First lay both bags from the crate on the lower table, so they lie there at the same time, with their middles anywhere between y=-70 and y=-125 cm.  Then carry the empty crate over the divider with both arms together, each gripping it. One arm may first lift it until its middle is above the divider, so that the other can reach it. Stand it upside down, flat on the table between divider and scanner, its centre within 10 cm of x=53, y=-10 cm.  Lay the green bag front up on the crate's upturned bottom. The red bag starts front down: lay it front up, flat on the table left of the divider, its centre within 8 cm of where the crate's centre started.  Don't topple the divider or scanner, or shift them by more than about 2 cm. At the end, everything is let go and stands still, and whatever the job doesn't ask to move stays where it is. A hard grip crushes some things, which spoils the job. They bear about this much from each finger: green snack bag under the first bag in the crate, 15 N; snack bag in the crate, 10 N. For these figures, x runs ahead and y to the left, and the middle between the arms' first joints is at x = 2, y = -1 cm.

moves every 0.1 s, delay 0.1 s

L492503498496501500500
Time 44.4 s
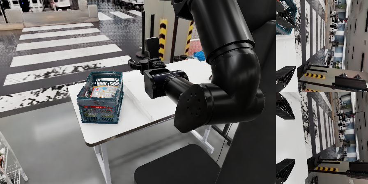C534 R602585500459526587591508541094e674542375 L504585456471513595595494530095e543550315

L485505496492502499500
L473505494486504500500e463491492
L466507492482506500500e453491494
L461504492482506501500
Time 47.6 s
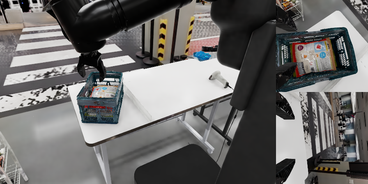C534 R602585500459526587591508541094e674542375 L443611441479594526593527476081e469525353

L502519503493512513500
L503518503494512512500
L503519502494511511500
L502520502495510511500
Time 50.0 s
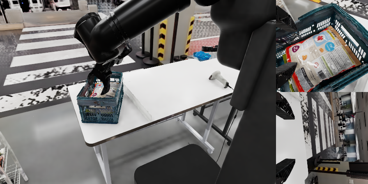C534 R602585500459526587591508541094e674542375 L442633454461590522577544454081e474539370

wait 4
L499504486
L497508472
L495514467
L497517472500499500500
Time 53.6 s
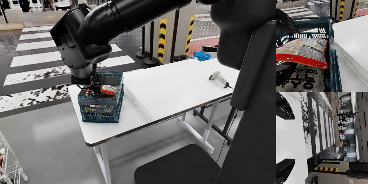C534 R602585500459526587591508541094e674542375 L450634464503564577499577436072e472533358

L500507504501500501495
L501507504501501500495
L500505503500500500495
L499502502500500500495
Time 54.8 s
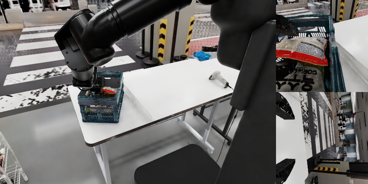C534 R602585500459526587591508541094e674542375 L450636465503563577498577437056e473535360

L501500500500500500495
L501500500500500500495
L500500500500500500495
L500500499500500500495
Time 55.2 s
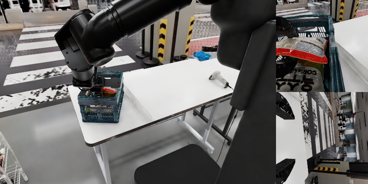C534 R602585500459526587591508541094e674542375 L450636465503563577498577437051e473535360

L500500500500500500495
L500500500500500500495
L499500500500500500495
L499500500500500500495
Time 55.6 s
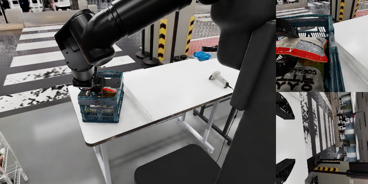C534 R602585500459526587591508541094e674542375 L450636465503563577498577437048e473535360

L500500500500500500495
L500500500500500500508
hold
hold
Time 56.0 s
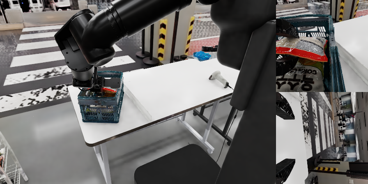C534 R602585500459526587591508541094e675542375 L450636465503563577498577437047e473535360

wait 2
R499500500502497499495 L500499499500500500506
R497499501504494497495
R496500502508490494495e532499527 L500498498
R494499502510487493492e539498535 L500498498
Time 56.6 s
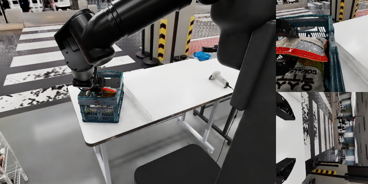C534 R600584500451521584586499551089e680542381 L450636465503563577498577437046e473535359

R493501501510486492492 L500498497
R493500501510486493492 L499497497
R494500502511486493492 L499492493
R494500503511487492492 L499487490
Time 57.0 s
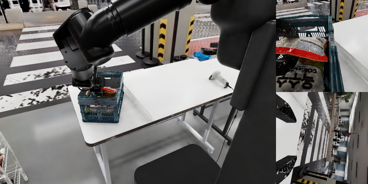C534 R597584500436515575573482566080e690542392 L450634463503563577498577437046e472532357

R494500503510487492492 L499485488
R494499502510486493492e515500527 L500484489
R495499503511486493492 L500479490501500500500
R494500503511487493492 L500473491502500500500
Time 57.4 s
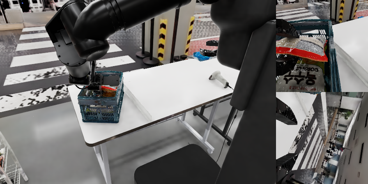C534 R594583501423511563556465575070e695542402 L449626458503563578498578437046e470525351

R494500503511487493492 L501464493505501500500
R494499502511486493493 L501457495506501500500
R495499503511486492495 L501454495506500500500
R494499504510487492500 L501453496506500500500
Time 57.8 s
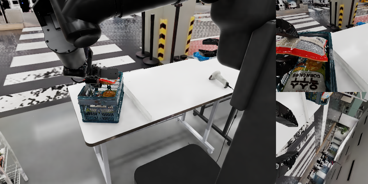C534 R591583501413511548536448577063e698542412 L449609456503556583498583444046e468513345

R494499504510487493500 L504456496506501499500
R494499503511486493500 L505457497507501499500
R494500503511486493500 L518471504506504498500
R494499503511486493500 L530484510505507496500
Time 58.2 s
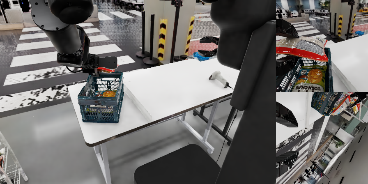C534 R589583501407513534518435574062e700541423 L451595456505549587498587451046e468506342

R494499502511487493500 L545497516506511493500
R494499503511487493500 L550505520506512493500
R493499502510486493500 L551509521505512493500
R493499503510486493500 L549507522506512493500
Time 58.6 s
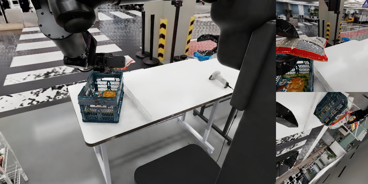C534 R586583501403520515494423563062e699540436 L474597464527540588499591459046e469515346

R493499503511486493500 L548506523506512492500
R494499503511486493500 L548506523506511492500
R494499503511487493500 L548506523506511493500
R494499503511487493500 L548506523506512493500
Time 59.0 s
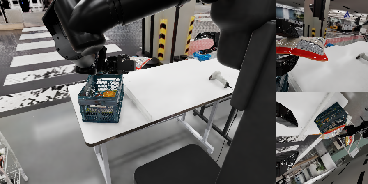C534 R584583502404528502477416550062e697539446 L493599472544530585502594466046e471528353

R493498502511486493500 L548507523505512493500e515540529
R493498504511486493500 L548508523505511493500e518538532
R493498504511486493500 L547506523506511492500
R494498504511487493500 L548507522506511493500
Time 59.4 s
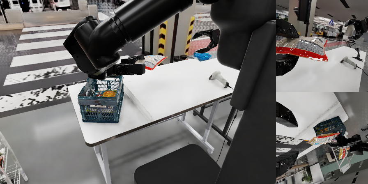C534 R581583502408538487460413530062e693538456 L514603481561518577507596472046e477542366

R494498504509489494500 L540507520505509494500
R495498503508490495500 L535506517503509495500
R496498502506492496500 L523505513502506497500
R496498502504495498500 L517502511502504497500
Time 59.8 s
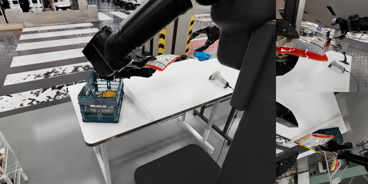C534 R579582502414547479450415513062e689537463 L530605488572508569511597477046e483549380

R498499501502498499500 L508503504
L503501502
hold
hold
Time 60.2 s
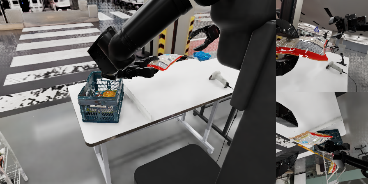C534 R579582503415548479449415511062e687539465 L532605489573507568512597477046e485550385

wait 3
R492508498499500503500
R484516496499500506500
R475524492498500509495
R469527492498500511495
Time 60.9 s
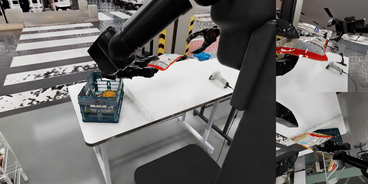C534 R573588501412542478455411511061e682544464 L532605489573507568512597477046e485550385

R469522492498500508495
R473514494498501504495
R475508496500501503495
R476508495500500501495
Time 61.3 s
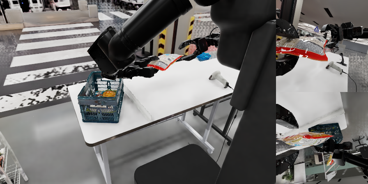C534 R562596498409535478462409513055e673553462 L532605489573507568512597477046e485550385

R479505496499500501495
R482505497
R487505497
R490502498
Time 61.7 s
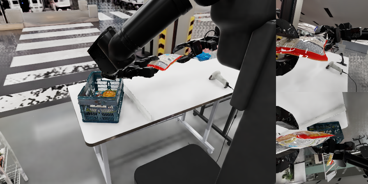C534 R554599496409534478462408513051e668556462 L532605489573507568512597477046e485550385

R495501500500500500495
R498500500500500500495
R500500500500500500495
R500500500500500500495
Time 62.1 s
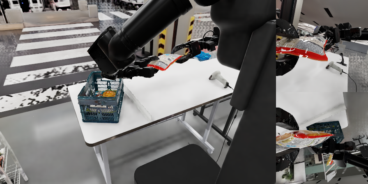C534 R554599496409534478462408513046e667556462 L532605489573507568512597477046e485550385

R500500500500500500495
R500500500500500500495
R500500500500500500495
R500500500500500500495
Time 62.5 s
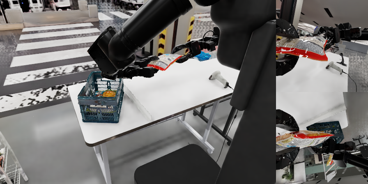C534 R554599496409535478462408513041e667556462 L532605489573507568512597478046e485550385

R499500500500500500495
R499500500500500500495
R499500500500500500495
R499499500500500500495
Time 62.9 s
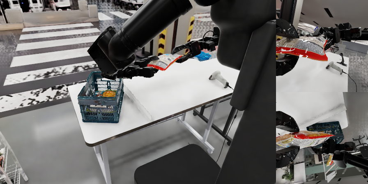C534 R554599496409535478462409513036e667556462 L532605489573507568512597478046e485550385

R499499500500500500495
R500500500500500500508
hold
hold
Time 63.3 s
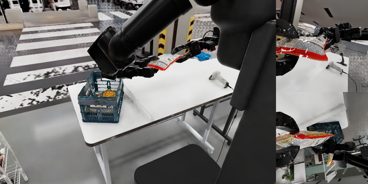C534 R554599496409535478462409513035e667556462 L531605489573507568512597477046e485550385

hold
hold
R500499500500500500506 L499500500500500500531
L499500499500500500531
L499500499500500500523
